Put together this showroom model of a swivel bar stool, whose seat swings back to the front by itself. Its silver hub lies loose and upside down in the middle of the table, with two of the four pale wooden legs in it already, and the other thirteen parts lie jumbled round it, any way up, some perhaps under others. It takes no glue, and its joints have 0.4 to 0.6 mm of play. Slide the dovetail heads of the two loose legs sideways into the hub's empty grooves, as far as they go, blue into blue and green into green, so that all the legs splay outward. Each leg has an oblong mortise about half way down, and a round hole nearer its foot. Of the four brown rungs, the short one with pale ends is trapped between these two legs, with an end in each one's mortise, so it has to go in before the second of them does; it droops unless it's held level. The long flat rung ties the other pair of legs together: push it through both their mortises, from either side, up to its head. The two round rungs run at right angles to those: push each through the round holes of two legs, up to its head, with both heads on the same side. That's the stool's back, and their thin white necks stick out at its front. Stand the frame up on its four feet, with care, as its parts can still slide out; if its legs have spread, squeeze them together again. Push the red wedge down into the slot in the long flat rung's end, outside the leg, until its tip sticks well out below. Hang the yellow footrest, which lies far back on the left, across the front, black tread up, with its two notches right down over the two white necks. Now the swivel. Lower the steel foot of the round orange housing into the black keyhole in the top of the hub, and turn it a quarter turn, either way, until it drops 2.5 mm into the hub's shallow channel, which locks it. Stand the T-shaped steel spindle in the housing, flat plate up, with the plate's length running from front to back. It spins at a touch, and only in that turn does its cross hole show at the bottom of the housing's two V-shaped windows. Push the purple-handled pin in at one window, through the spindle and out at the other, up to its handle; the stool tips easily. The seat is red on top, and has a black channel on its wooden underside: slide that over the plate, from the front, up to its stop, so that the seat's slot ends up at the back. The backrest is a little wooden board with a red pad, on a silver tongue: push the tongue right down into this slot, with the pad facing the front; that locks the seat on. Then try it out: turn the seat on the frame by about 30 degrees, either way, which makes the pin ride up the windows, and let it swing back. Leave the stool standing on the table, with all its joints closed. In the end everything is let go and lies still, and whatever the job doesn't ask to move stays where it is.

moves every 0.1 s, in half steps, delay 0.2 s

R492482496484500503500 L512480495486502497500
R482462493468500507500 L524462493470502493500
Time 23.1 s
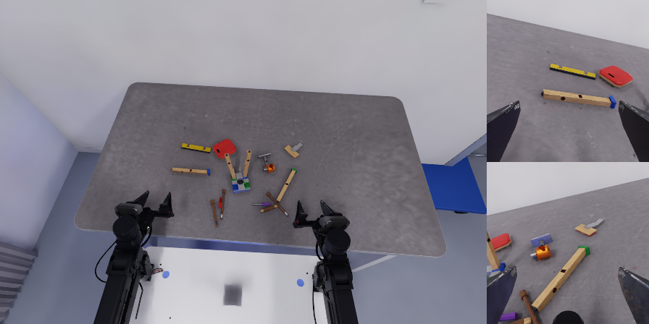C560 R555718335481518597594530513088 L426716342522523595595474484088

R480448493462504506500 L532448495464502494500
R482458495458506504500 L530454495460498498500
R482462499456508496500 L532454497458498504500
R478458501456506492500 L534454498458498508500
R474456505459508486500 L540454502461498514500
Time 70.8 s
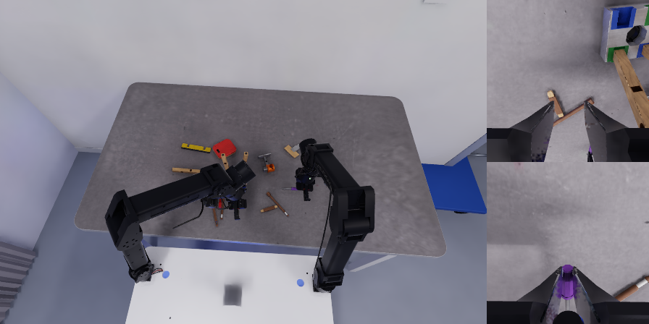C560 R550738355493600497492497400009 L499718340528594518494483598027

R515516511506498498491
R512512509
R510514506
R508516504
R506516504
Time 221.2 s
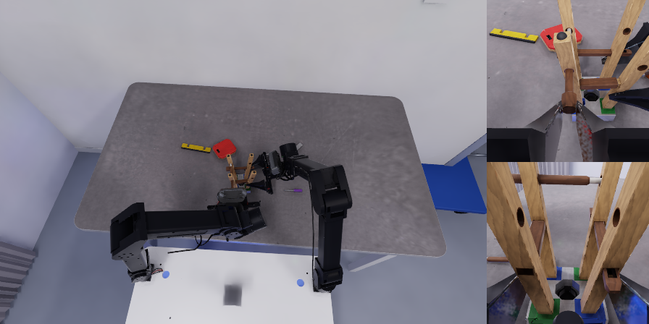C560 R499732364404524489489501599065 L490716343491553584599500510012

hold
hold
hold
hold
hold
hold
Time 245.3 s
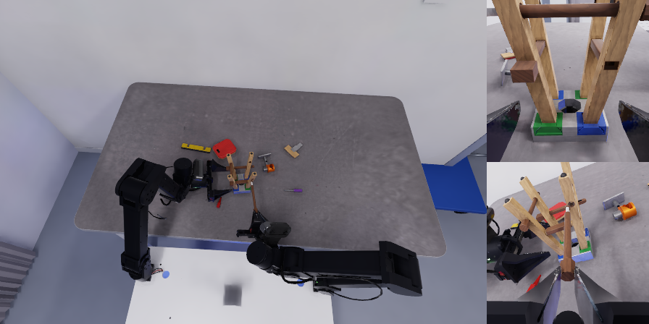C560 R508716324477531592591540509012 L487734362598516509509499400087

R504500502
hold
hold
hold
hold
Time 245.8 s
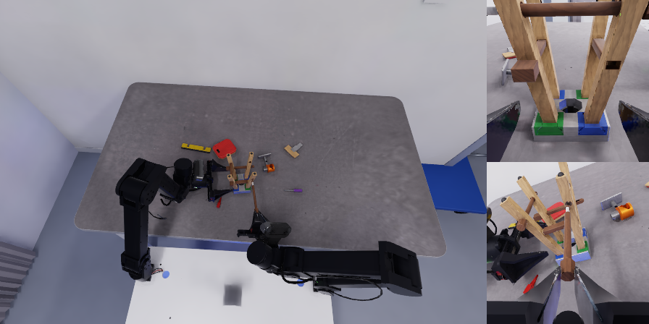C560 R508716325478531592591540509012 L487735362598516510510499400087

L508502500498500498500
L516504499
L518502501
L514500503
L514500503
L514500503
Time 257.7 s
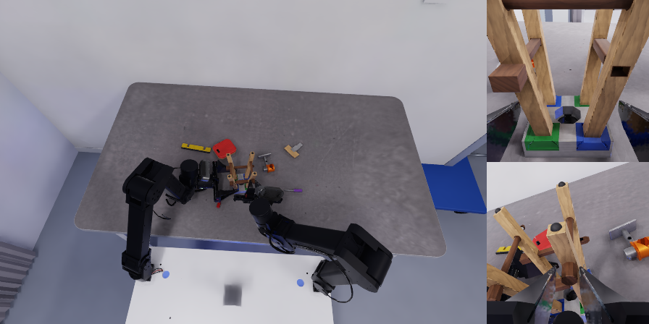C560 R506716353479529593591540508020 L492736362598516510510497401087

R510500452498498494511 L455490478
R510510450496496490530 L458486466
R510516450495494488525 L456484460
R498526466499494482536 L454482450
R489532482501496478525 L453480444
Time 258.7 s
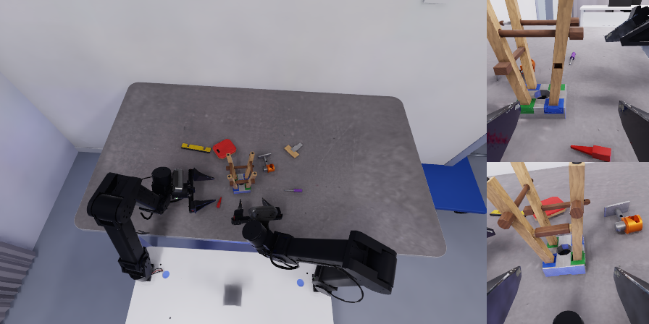C560 R503725340482535592598516513085 L470724347598515511512499401087

R476540545507506486500 L497438488494504500500
R480542541505504486500 L504436494
R486530537504502490500 L514442505
R490522539504502496500 L525442519
R490520535502500498500 L525448525
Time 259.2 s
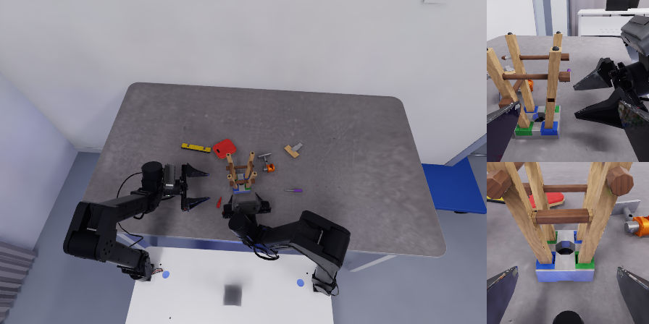C560 R499735349489534594599503510085 L469711345598516510510499401087

R491512518 L532462535
R494502506 L538474540
R496500502 L538482542
R496500502 L527486529
L523490523
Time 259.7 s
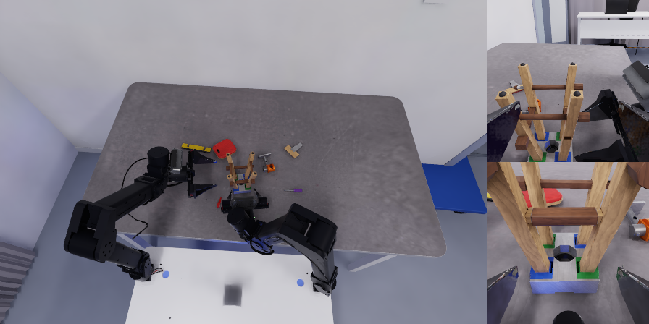C560 R498738354491533594600501509085 L477700354598516509510499400087

R496500500 L523492521
L523494519
L519494515
L517494513
L515496511
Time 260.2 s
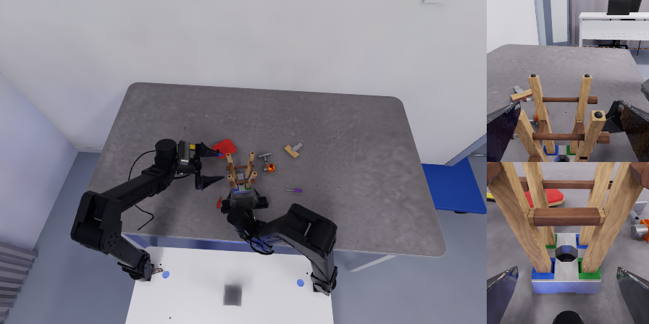C560 R498738354490533594600501510085 L481699359598516509510498401087

L513496511
L513496511
L513496511
L508498506
L504500502
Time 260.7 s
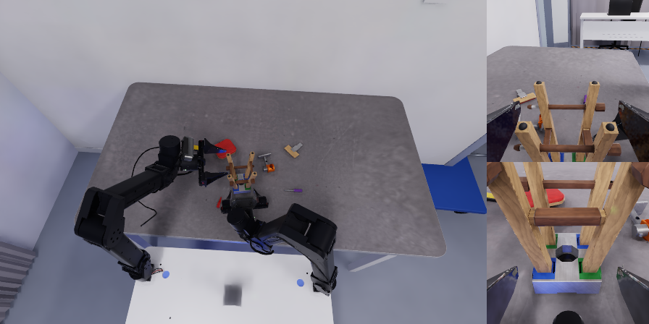C560 R497738354490533594600501510085 L484697361598516510510498401087

L504502500
L504502500
hold
hold
hold
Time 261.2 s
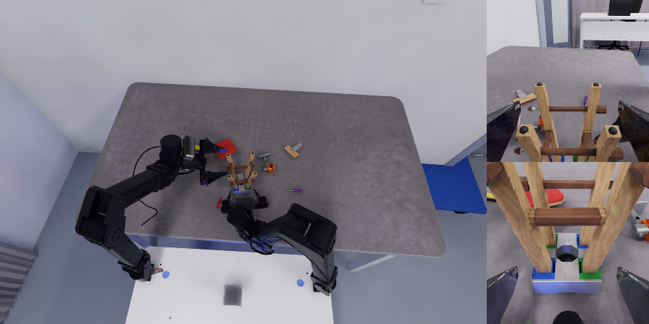C560 R497738354490533594600501510086 L485697362598516509510498401087

hold
R499504512
R499508520
R499508522
R499506518
R499504512
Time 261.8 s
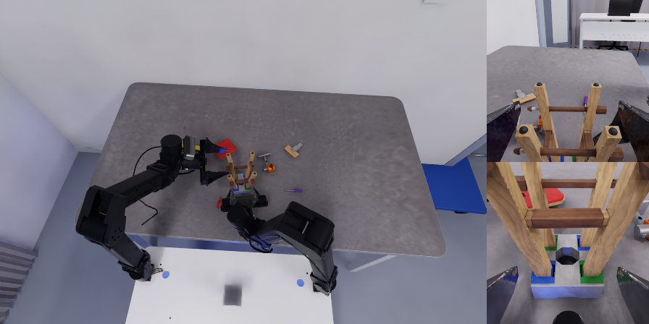C560 R497739356490533594600502510086 L485697362598516509510497401087

R498504510
R497504512
R499504514
R499504512
R500502508502500498460
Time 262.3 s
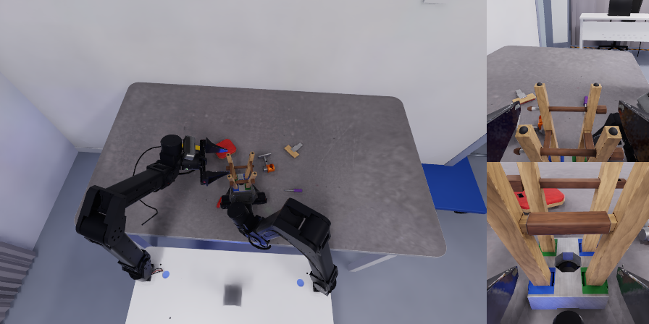C560 R497740360490533594600502510086 L485697362598516509510497401087

R500502502502500498460
R500500500500500498460
R502500500500500498460
R502500500500500498460
R502500500500500498460
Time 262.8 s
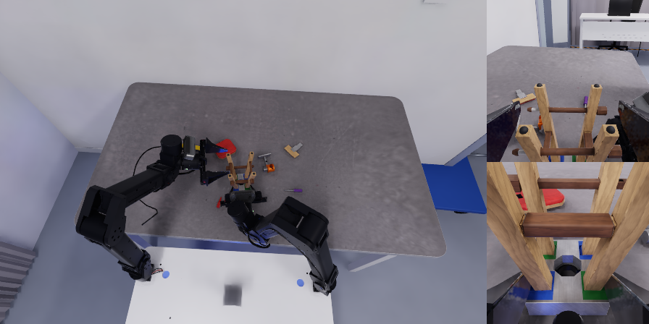C560 R496740361490532594600502510061 L485697362598516509510497401087

hold
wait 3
R500500500500500500528
R500500500500500500528
R500500500500500500523
R500500500500500500505
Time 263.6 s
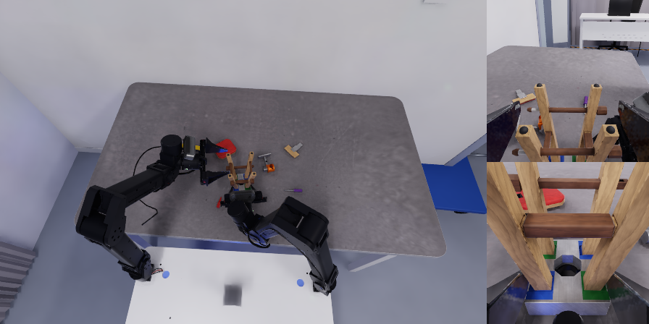C560 R497740361490533594600501510073 L485697362598516509510497401087

hold
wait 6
R501496488 L474484509496492496500
R501492476 L451470520490484490500
R501492474 L449468518488486491500
R501490474 L460508510488492491500
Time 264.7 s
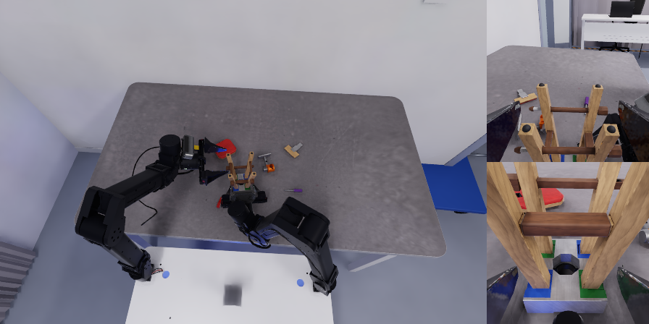C560 R497740360490533594600501510086 L483696363598515512513495401087

R503488472 L466548504486496491500
R503490476 L474548503490498492500
R505486476496502500500 L486546493494502492500
R507482474494504500500 L495556484498504494500
R505480474494504502500 L497562482496504496500
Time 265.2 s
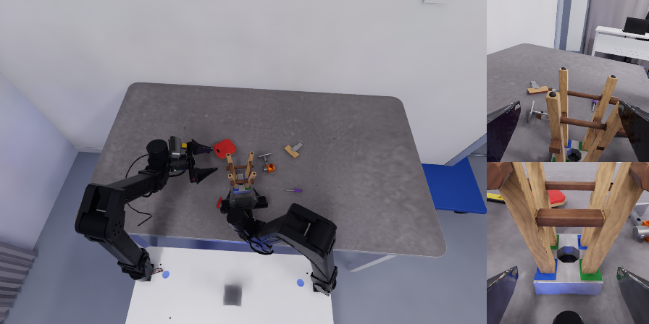C560 R497737353490533594599501510086 L474702366598509518519485403087

R505476472490504500500 L499558476500506496500
R505466470488504501500 L501560468500508496500
R505464470488506501500 L500556466500508496500
R503462474484508501500 L502554462502508498500
R499456476482510501500 L504556456504508498500
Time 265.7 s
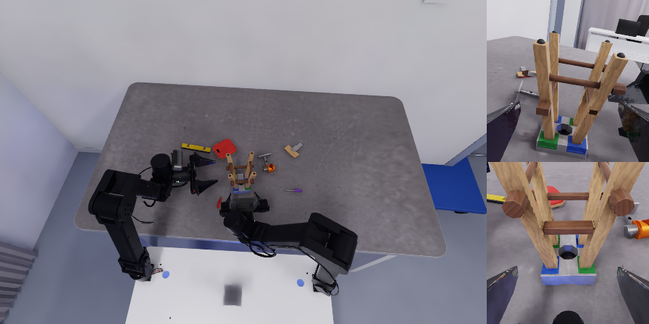C560 R498730347491539592600503508086 L474716361599507514515481403087

R497456478484508501500 L504554458504508498500
R503452476482510497500 L515542481516506497500
R505442476480512497500 L526536503528504497500
R507458482486510499500 L520522505524502497500
R513464483486510497500 L519506517522500499500
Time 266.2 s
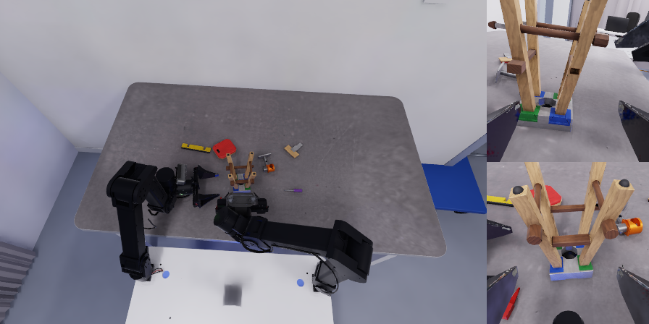C560 R496715341498551586600505500086 L477730355600504509509488401087

R513462483488510497500 L521498529520498499500
R511456485490510498500 L521500529518498501500
R511474487492506498500 L513504517510498502500
R506480498492506496500 L512506507
R500480502492508496500 L514508503502498500500
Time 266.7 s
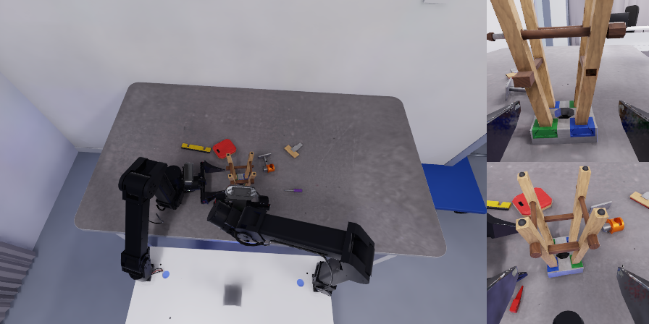C560 R498706338504557582600503493086 L481730361600502509509504401087

R498480504494508498500 L512506503
R502486504494506498500 L510504504
R502486504496506498500 L508502502
R500486504496506498500 L508506502500500502500
R500486504496506498500 L508506502
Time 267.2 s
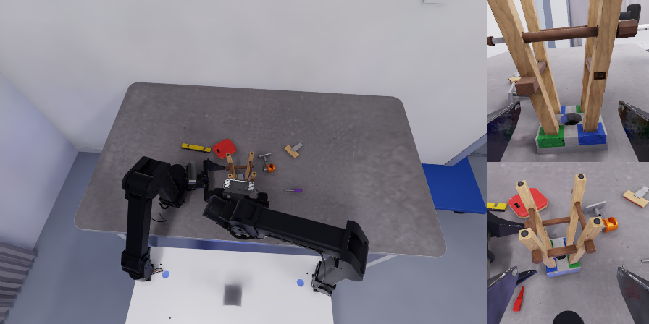C560 R497702339508561579599502489086 L484730362599501510510506401087

R502488504496506498500 L508506502
R502492502 L504506500
L500506500
L498506498
L498506498
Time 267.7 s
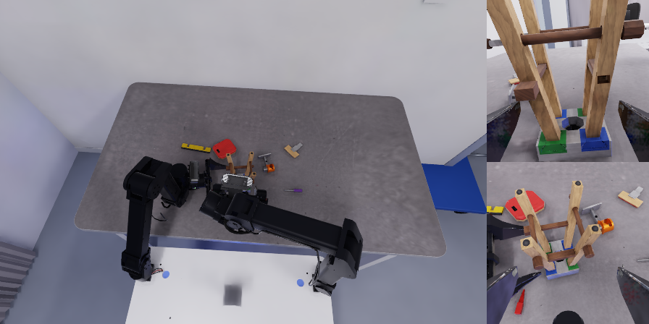C560 R497699340511562578599501485086 L486730362600501510510507401087

L498506498
L500506498
L500504498
hold
hold
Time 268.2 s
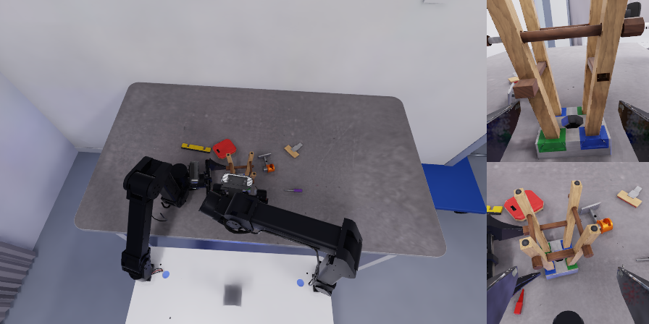C560 R497699340511562577599501485086 L486731362599502510510506401087

hold
L510502502
L516502501
L518500501
L516500503
L516500503
L516500503
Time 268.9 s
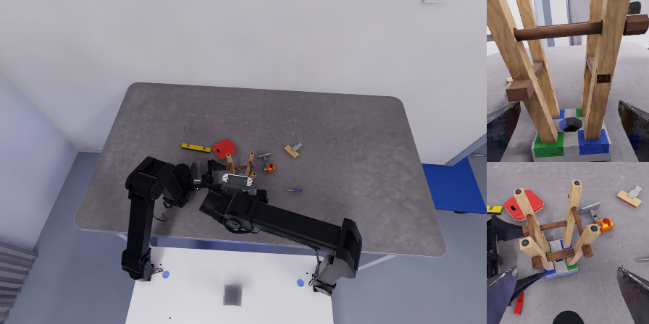C560 R497699340511562577599501485086 L489731362599502510510506401087

L514500503502498500500
L508500502502498500460
L504500502502500500460
L502498502500500500460
L502498498500502500460
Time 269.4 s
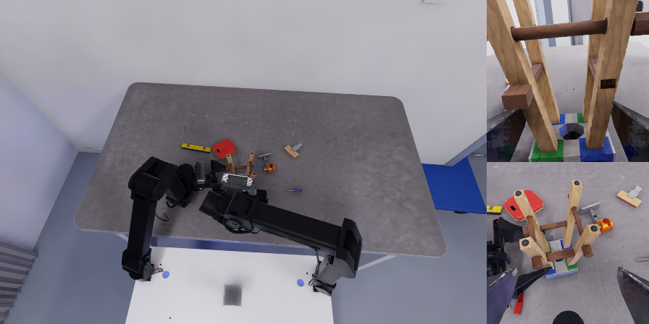C560 R497699340511562577599501485086 L491731363599502511511506401069

L500500498500502500460
L500500498500502500460
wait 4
L500488498
L500476498
L500468498
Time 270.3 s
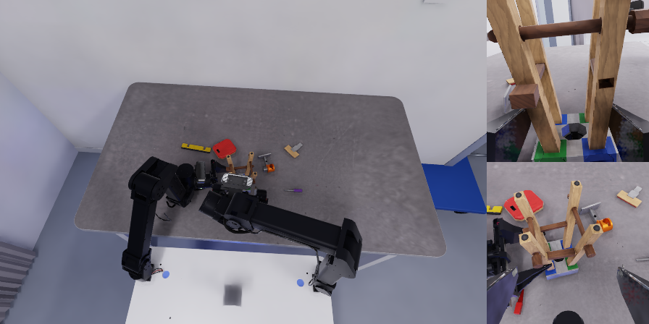C560 R497699340511562577599501485086 L491731363599502511511506401064

L500460502
L500464504506498496490
L500472504508498496490
L500480506508498496490
L502478506508498496490
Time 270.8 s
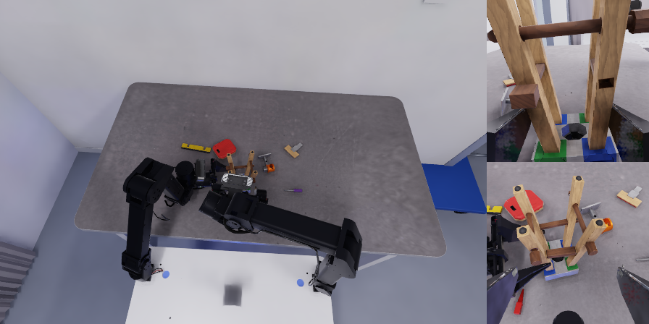C560 R497699340511562577599501485086 L491729362599504510509503400064

L502478506508498496490
L500478506508498496490
L500482506508498496490
L500488506506498498490
L500494504
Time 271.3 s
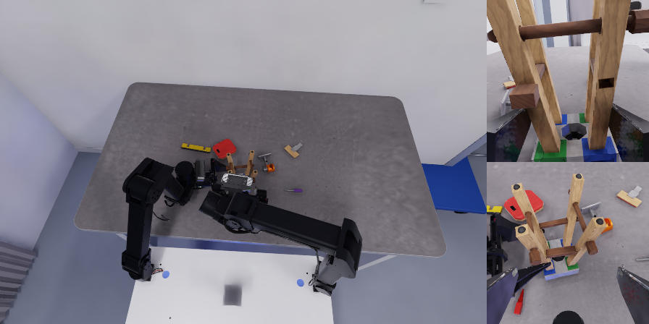C560 R497699340511562577599501485086 L491727362599503510510505401064

hold
hold
hold
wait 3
L498482502492500498490
L498466504482498497490
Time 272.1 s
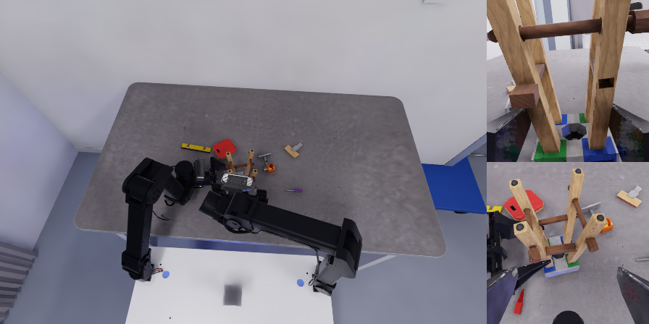C560 R497699340511562577599501485086 L491726363599502510510506401064

L498464502470500495490
L500474498460500496490
L500482496454502498490
L502482496454502496490
L502486496454502496490
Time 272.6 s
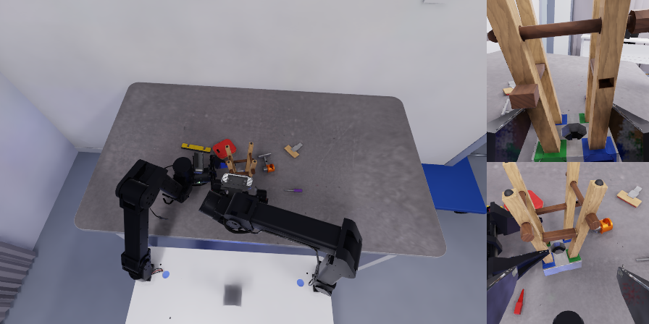C560 R497699340511562577599501485086 L491718363599501510510484402064

L502488496456504496490
L502490496456504496490
L502492494456504496490
L502492494456504496490
L504492496456504496490
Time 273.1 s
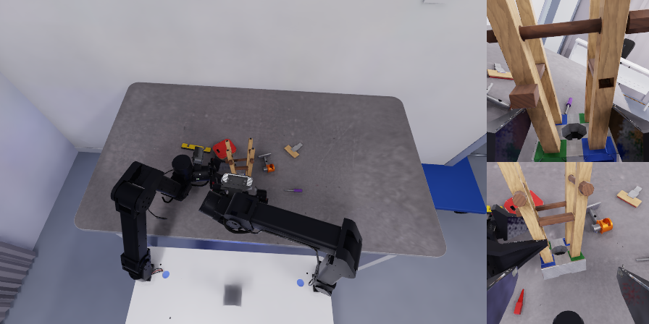C560 R497699340511562577599501485086 L492715362600502509509452413064

L504492496456504496490
L504490494456504496490
L504488494458506496490
L504488494458506496490
L504488494458506498490
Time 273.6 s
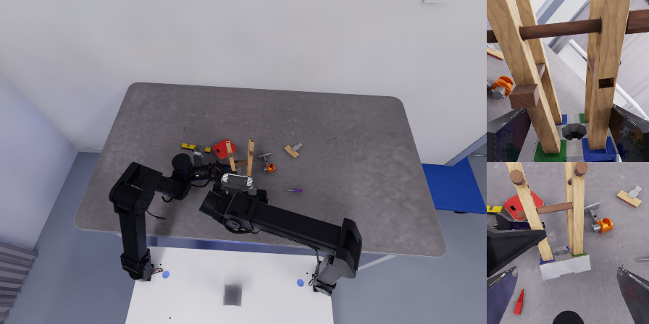C560 R497699340511562577599501485086 L492713362600501507505425434064

L504486494456506498490
L504486494456506498490
L504486494456506498490
L504488494456506498490
L502490494458504498490
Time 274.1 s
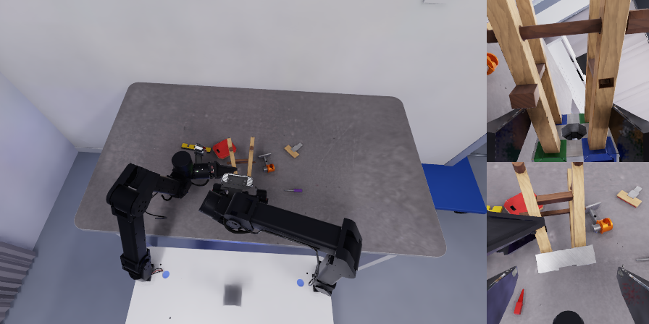C560 R497699340511562577599501485086 L492710361600501504502408460064

L504496494458504498490
L504498494458506498490
L504498494456506498490
L504500494456506500490
L504500496456506500490
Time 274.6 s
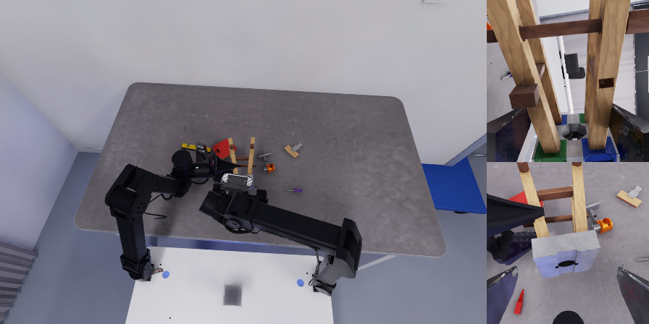C560 R497699340511562577599501485086 L493708361600500501500400496064

L504500496456506500490
L504500494458506500490
L504502494456506500490
L504502494456506500490
L504504496456506500490
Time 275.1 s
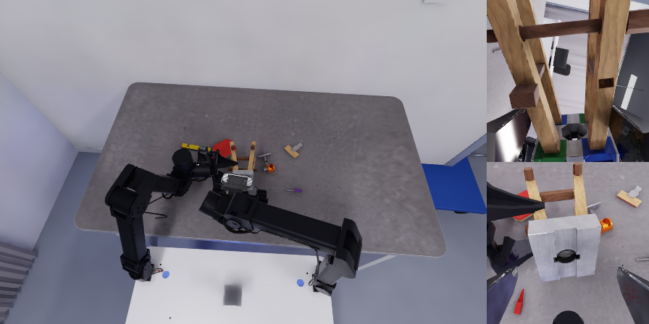C560 R497699340511562577599501485086 L493707360600500498500404529064

L504504496456506502490
L504502496456504502490
L504502496456504502490
L504500496456504502490
L502500496456506502490
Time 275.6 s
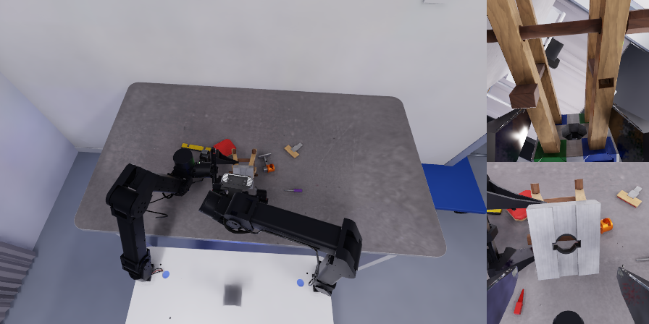C560 R497699340511562577599501485086 L494707360600499496502419559064

L502500494456506502490
L502500494456504502490
L502502496456504502490
L502504496456504502490
L504506496456504502490
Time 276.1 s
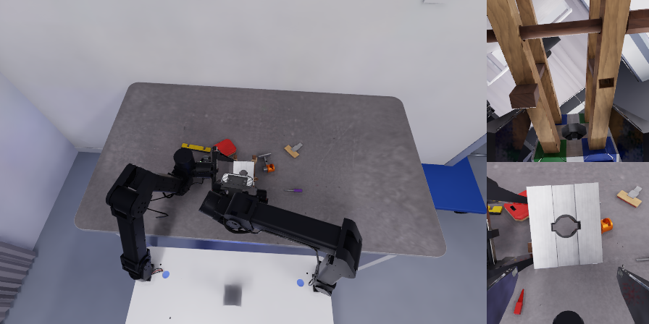C560 R497699340511562577599501485086 L494707360600499495504441581064

L504514498456504502490
L502522498456504502490
L502524498458504502490
L502522496462502504490
L500516496472502503490
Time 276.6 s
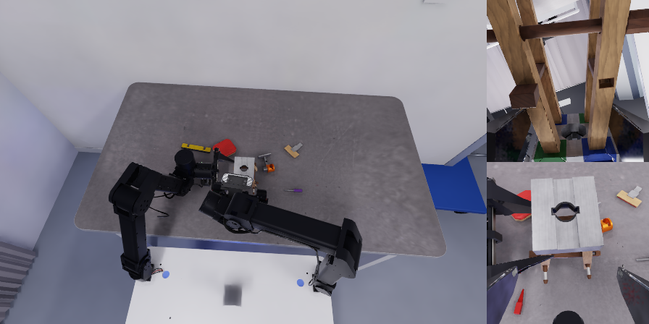C560 R497699340511562577599501485086 L494710360600498494505471596064

L500518498480502501490
L500522498482502501490
L500522498484502501490
L500518496486502501490
L500512496492502502490
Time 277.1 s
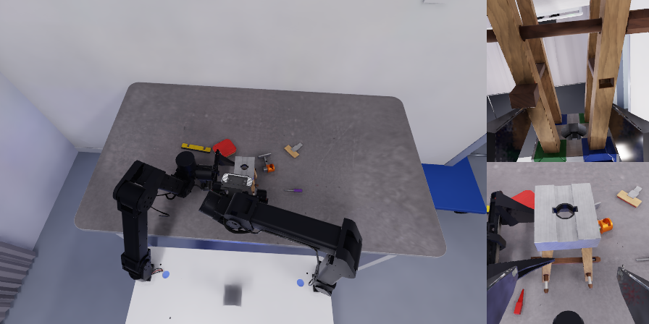C560 R497699340511562577599501485086 L495713361600498494506490599064

L500508496
L500506496
L500502498
hold
hold
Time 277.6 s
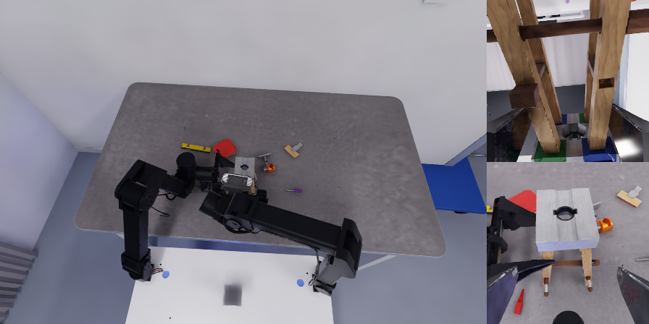C560 R497699340511562577599501485086 L494715360600499494506494600064

hold
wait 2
L500506500
L500512500
L498514500
L498516500
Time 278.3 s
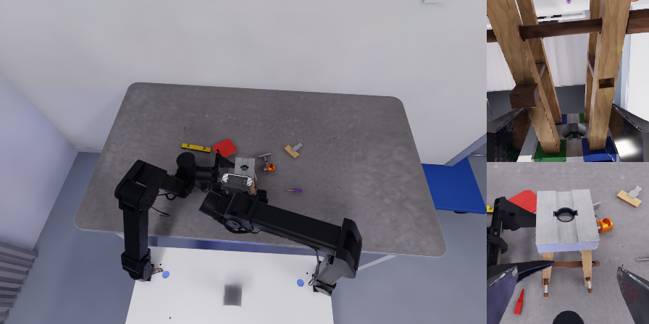C560 R497699340511562577599501485086 L495716360600499493507494600064

L500516500
L500514500
L500508500
L500506500
L500506502
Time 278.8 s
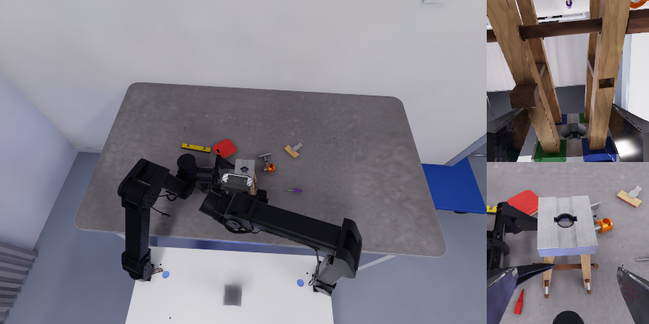C560 R497699340511562577599501485086 L494718360600499493507494600064

L498506502
L498506502
L500506502
L500506502
L500506502
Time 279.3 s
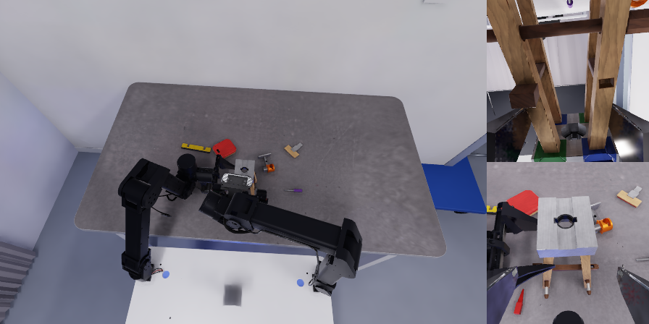C560 R497699340511562577599501485086 L494717360600499492508493599064

L500506502
L500504502
L500504502
L500504502
L500504502
L500504502498500500524
L500504502498500500524
L498502498498500500519
L498496494
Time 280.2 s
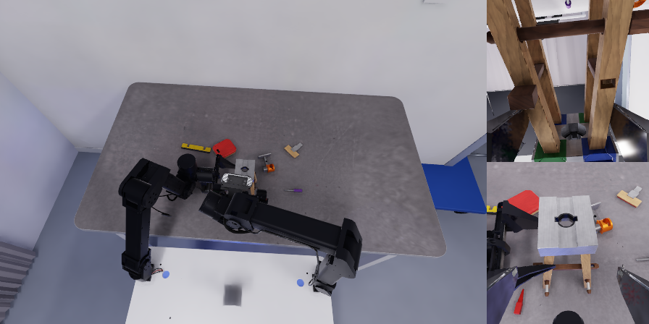C560 R497699340511562577599501485086 L495719361600499494506494600084

L500494494
L500492496
L500494496
L500496498
hold
